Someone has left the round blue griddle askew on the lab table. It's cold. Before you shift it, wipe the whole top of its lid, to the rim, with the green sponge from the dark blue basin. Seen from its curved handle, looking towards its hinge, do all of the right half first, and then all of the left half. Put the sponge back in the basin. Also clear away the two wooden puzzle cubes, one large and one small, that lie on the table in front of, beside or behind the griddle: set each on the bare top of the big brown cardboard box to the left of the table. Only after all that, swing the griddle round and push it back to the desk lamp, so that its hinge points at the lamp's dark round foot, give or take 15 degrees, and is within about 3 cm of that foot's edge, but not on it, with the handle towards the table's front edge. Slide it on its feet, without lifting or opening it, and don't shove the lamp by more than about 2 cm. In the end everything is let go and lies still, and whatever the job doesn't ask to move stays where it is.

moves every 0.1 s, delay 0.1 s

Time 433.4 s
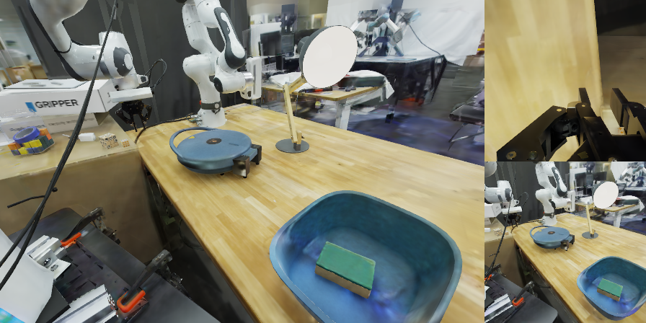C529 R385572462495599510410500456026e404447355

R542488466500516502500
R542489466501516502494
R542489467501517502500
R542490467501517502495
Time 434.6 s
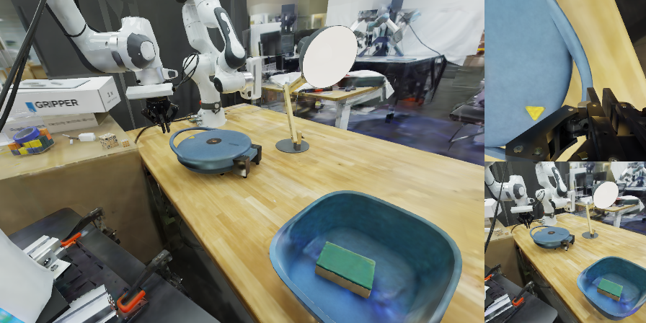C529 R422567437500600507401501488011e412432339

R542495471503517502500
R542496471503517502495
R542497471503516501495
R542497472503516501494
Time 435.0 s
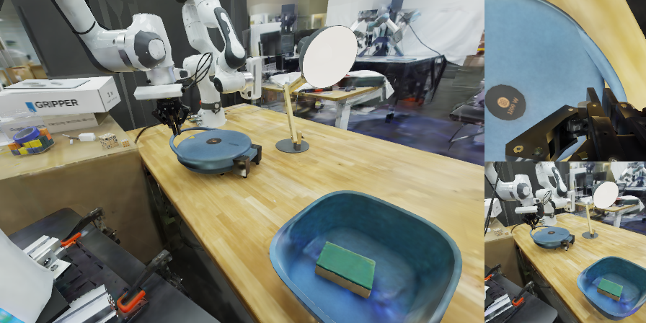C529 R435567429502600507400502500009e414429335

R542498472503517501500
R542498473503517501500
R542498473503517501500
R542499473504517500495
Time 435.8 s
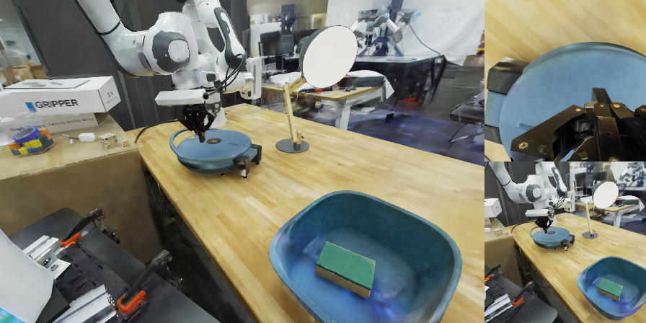C529 R461569414505600506403504522000e420428330

R543498473504516500500
R543499473504516500500
R542501474504516500500
R541508476504515500500
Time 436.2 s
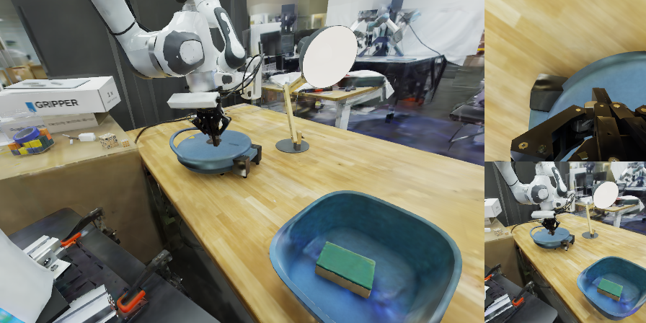C529 R473570406506600505406504533000e423428329

R541515479504515500500
R533528487504512500500
R526538494503509499500
R519534499503506499500
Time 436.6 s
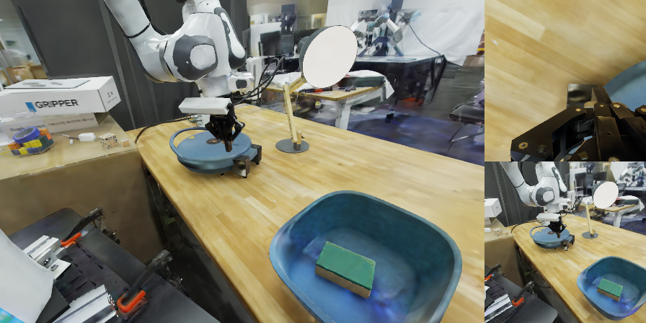C529 R483573400507600506410504544000e426429329

R514533505503504500500
R514528509503504500500
R514524510503504500500
R513520509503503500500
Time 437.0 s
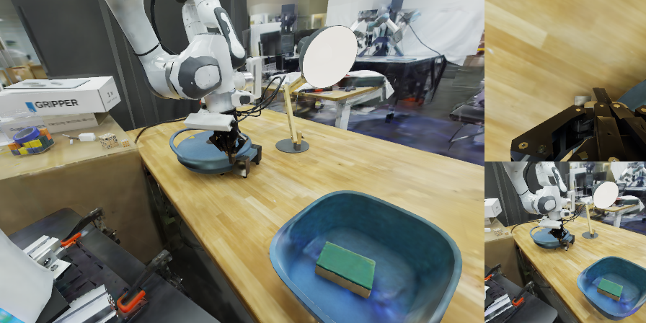C529 R484583399507600505411504545000e430434335

R513517509503503500500
R512515508503503500500
R512513508503503500500
R512512508503503499500
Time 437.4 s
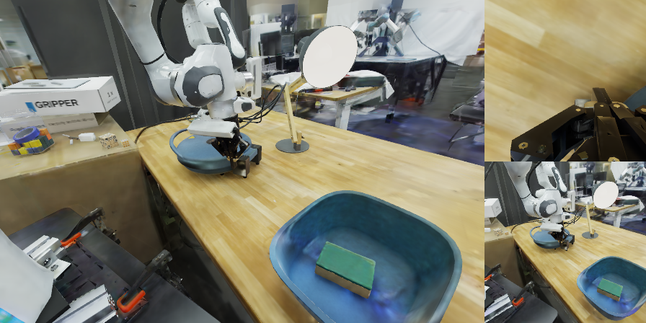C529 R485587400507600505411504545000e432437338

R512512507504503499500
R512512507504503499500
R511510506503503500500
R511508505503503500500
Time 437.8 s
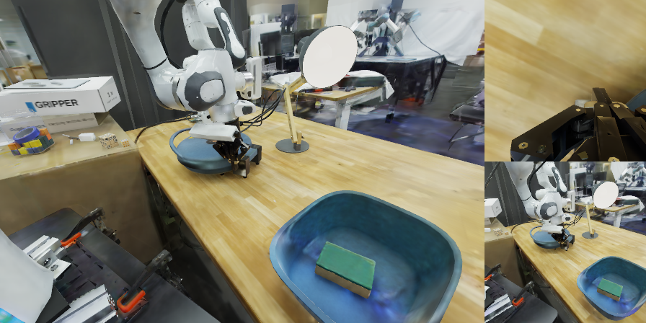C529 R485590402508600505411504545000e433439340

R511505505503503500500
R510503504503503500500
R510502503503503500500
R509502503503503500500
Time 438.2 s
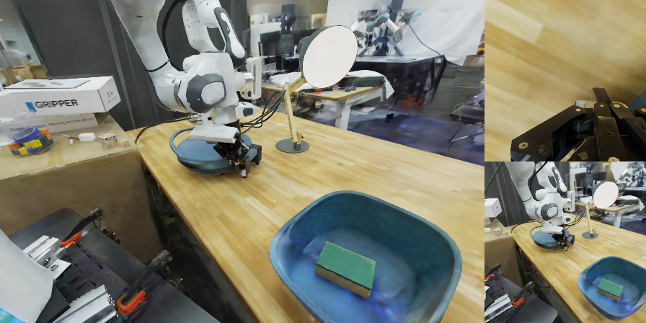C529 R486591402507600505411504545000e433440340

R509502502503503500500
R506502501
R503502501
hold
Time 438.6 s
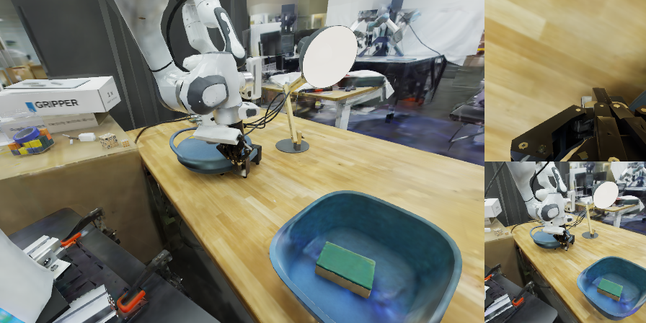C529 R488591403508599507412503548000e434441341

hold
R499499501
hold
hold
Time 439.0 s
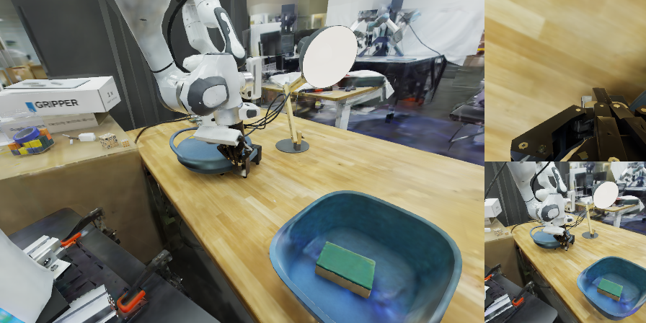C529 R488592403507599508412503548000e435441341

hold
R502499504
R504500508
R507499514
R509499518
R511498522
R515496527
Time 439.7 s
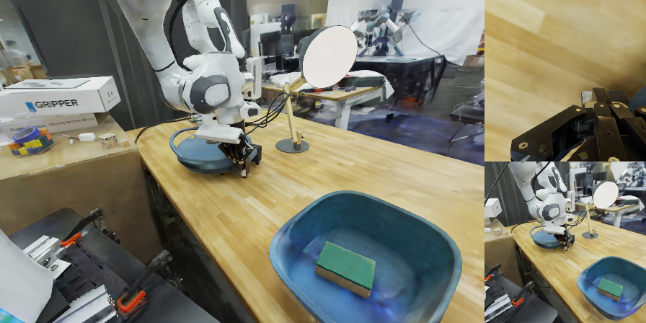C529 R489591404506600507412502548000e435442341

R516496529
R516495530502500497500
R516495531503500496500
R515495530503500496500
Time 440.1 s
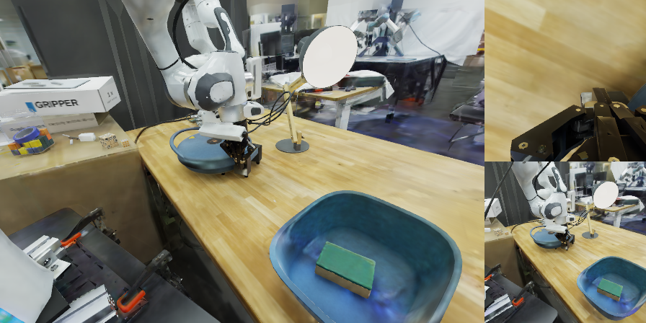C529 R490591405505600505412502548000e435443342

R514495530503499496500
R514494530503498496500
R515494530503497496500
R515494530503496496500
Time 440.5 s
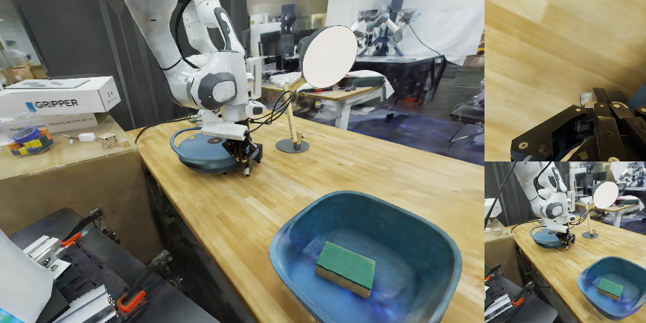C529 R492591407505600505412502548000e436444343

R516494530503496496500
R516494530503496496500
R515495529503496496500
R515495529502495496500
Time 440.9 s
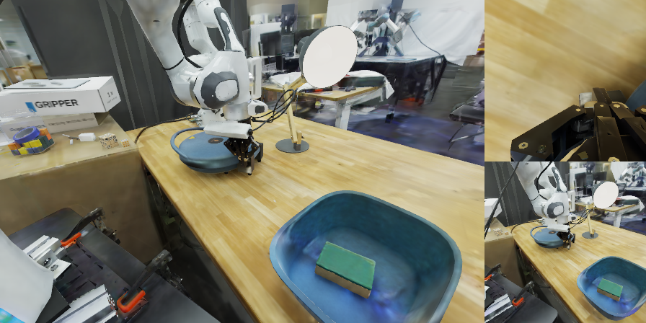C529 R493591409505600505411502545000e436445343

R515495529502495496500
R515495529502495496500
R516495529503495496500
R516495529503495496500
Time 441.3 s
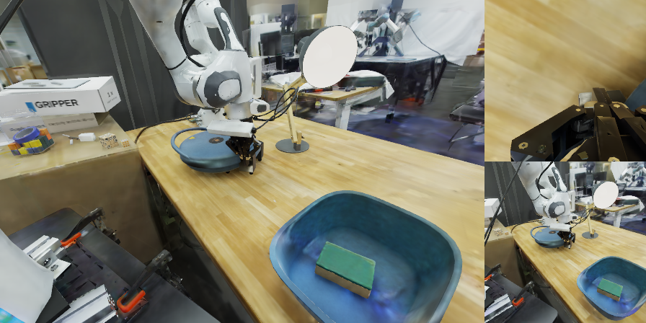C529 R495591410505600505409502542000e437446344

R515495529503495496500
R515495529502495496500
R514495529502495496500
R514495529502495496500
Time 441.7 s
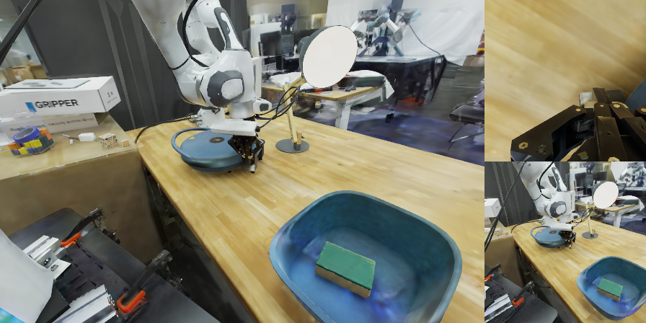C529 R497591412505600505408502540000e438447344

R514496529502495496500
R513496528502495496500
R513496528502494496500
R513495529502494495500
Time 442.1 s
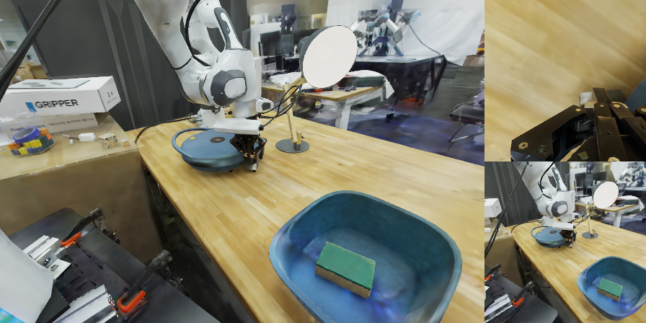C529 R499591413505600505407503536000e438448345

R513495529502494495500
R512495529503495496500
R512496529503495496500
R512496529502495496500
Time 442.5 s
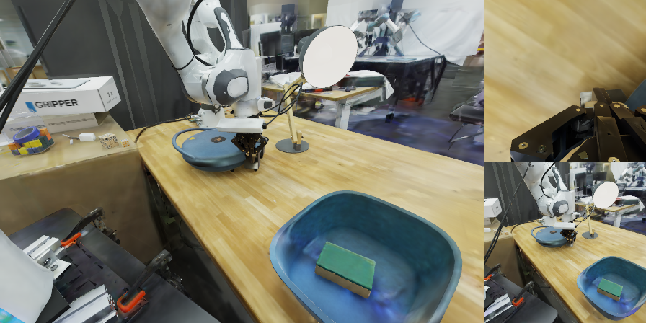C529 R500591415506600506406504533000e439449345

R511496529502494496500
R511496530502494496500
R511496530502494496500
R511497530502495496500
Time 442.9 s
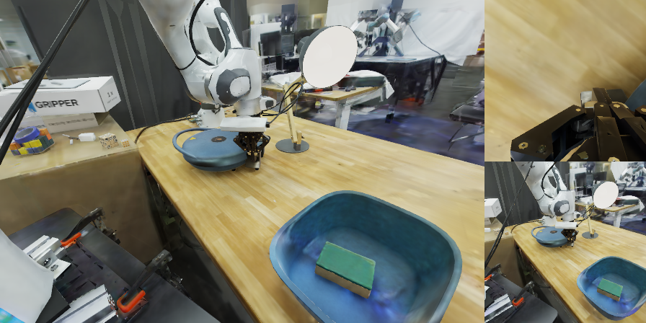C529 R502591417506600506405504530000e440450346

R510497529502495496500
R510497529502494496500
R510496530503494496500
R509496530503494496500
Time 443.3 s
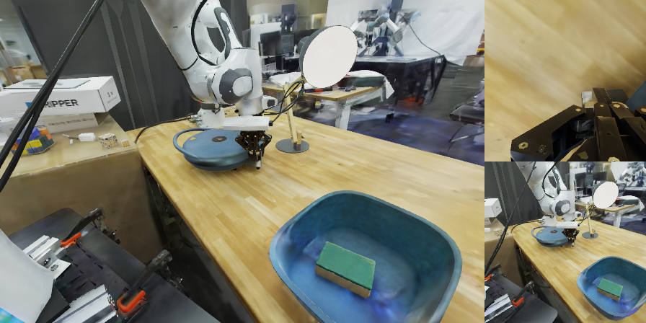C529 R503591418507600506404505527000e440451346

R509496530503495496500
R509496530502495496500
R508497530502495496500
R508497530502494497500
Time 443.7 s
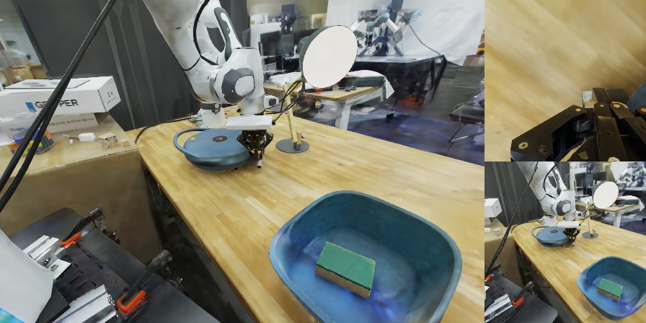C529 R505590420507600506403506524000e441452347

R507497530502494497500
R507497530502494497500
R507497530502495497500
R507497530502495496500
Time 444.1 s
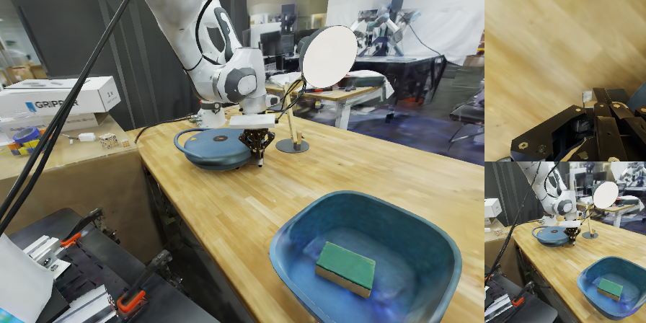C529 R506590422507600506402506520000e442454347

R506497530502494496500
R506497530502494496500
R506497530502494497500
R505497530503495497500
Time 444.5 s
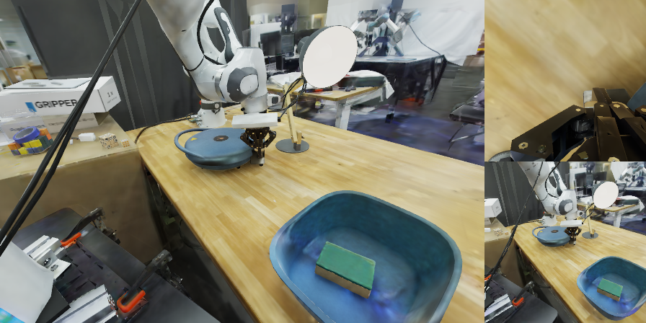C529 R508590423508599506402506517000e443455348

R505498530503495497500
R505498530502495497500
R505498530502494497500
R504498531502494496500
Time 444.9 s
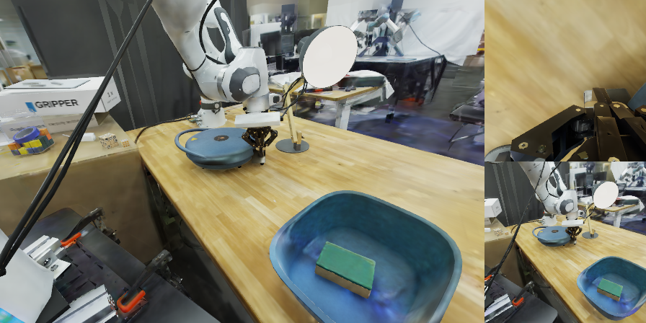C529 R509590425508599507401507514000e443456348

R504498531502494496500
R503498530502495497500
R503497530502495497500
R503497530502495497500
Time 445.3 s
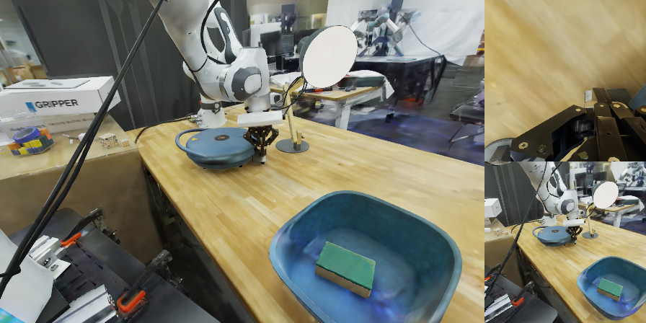C529 R511590427508599507401508510000e444458349

R502498530502494497500
R502498530502494497500
R502498531502494497500
R502498531503495497500
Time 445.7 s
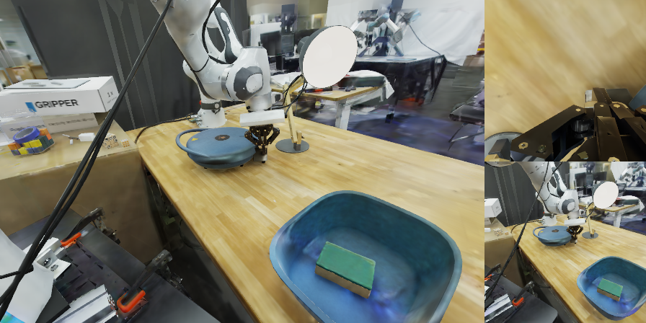C529 R512590429509599507401508507000e445459349

R500498521503496497500
R499498513502497498500
R498498507502497498500
R497498503502497498500
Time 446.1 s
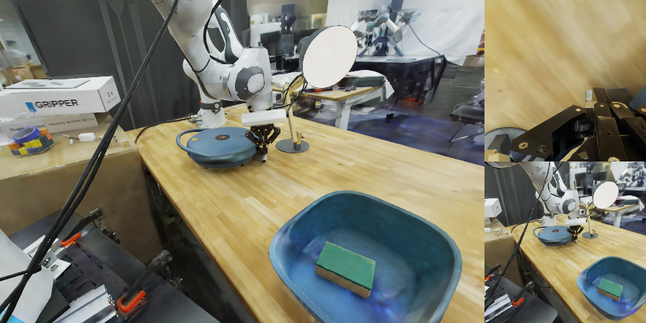C529 R513590430509599508400508505000e445460349

R497498501502498497500
R497497498501498497500
R496497495
R495496492
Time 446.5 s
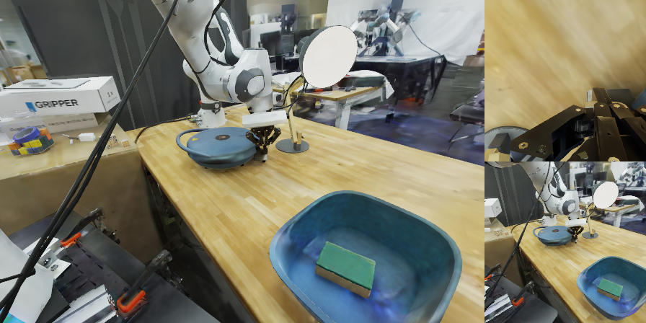C529 R513591430509599510400509504000e446460349

R495495489
R495494487
R496493487
R497493488
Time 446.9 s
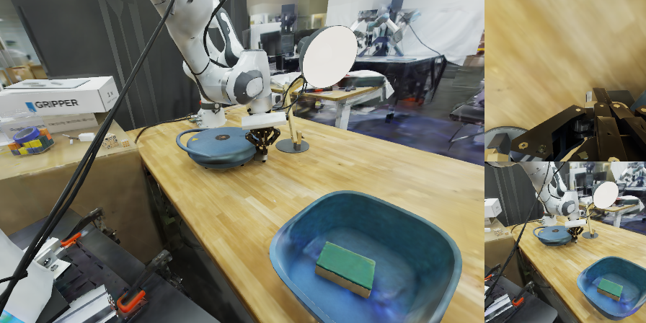C529 R512591430510599511401509504000e446460349

R497493490
R497494491
R497495491
R497495491
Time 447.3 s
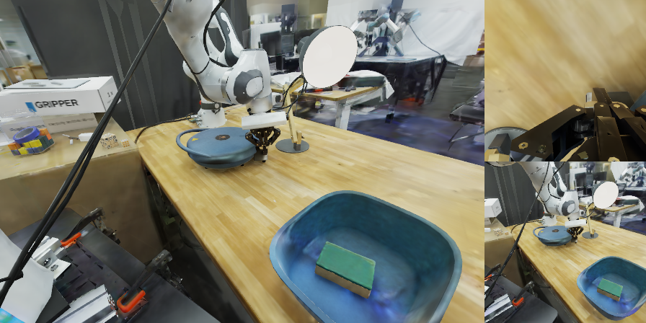C529 R512591429510599511401509504000e446459348

R497495492
R498495494
R499497496
hold
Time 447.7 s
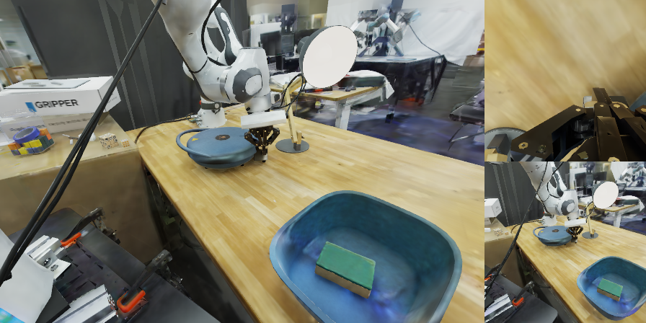C529 R512590427510599510401510502000e445457347

hold
R501502501
R501502502
R501502502
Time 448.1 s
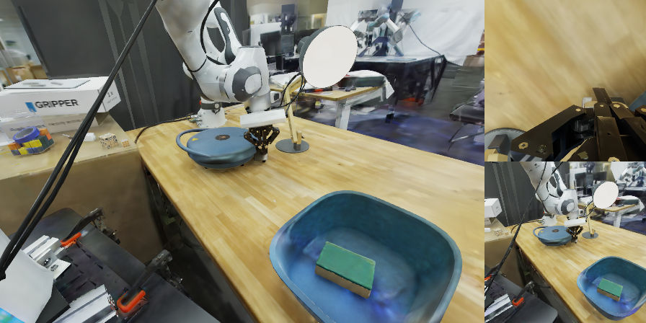C529 R511589427511599510401510502000e445456347

R501502502
R501502502
R501502502
R501502502
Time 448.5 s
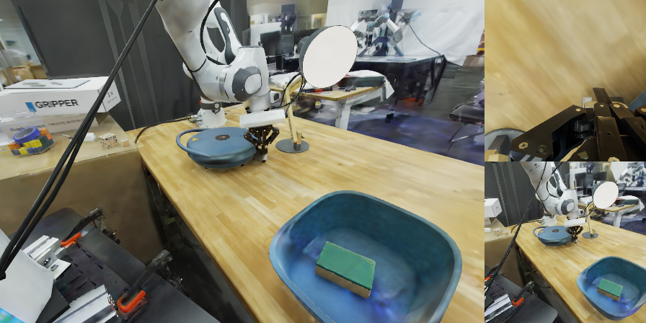C529 R511589427511599510401510503000e445456347

R501502502
R502506509500497500500
R502510515500494499500
R503508523500495499500
R503504527500496500500
R504502522500497500500
R503500517
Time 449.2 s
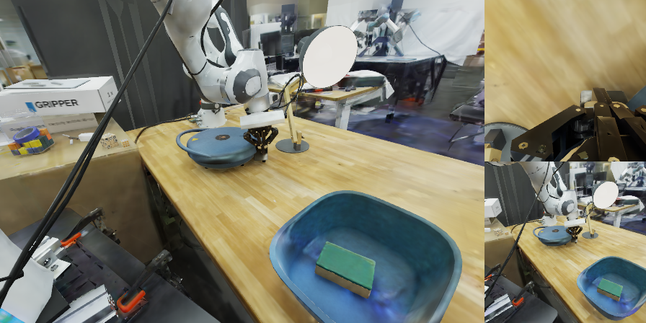C529 R511591430511599510401511500000e446459348

R502498519
R502497522502498499500
R501496524502498499500
R501495526502498499500
